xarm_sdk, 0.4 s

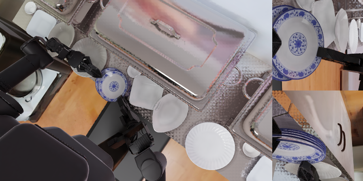R 179 79 51, 31 78 -54, 15 52 84, 5. L 208 226 44, -4 -90 -43, -100 4 0, 0. Camera 299 -114 862, -6 18 -98, 57 -80 -18
right.set_servo_cartesian([179.2, 79.2, 50.9, 122.7, 2.6, 160.3])
right.set_gripper_position(39)
left.set_servo_cartesian([208.1, 226.2, 44.0, 179.8, -64.8, -92.1])
left.set_gripper_position(0)

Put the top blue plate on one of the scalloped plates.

right.set_servo_cartesian([178.0, 75.6, 57.4, 122.8, 2.5, 160.3])
right.set_gripper_position(0)
left.set_servo_cartesian([208.0, 226.0, 44.1, 179.6, -64.8, -91.9])
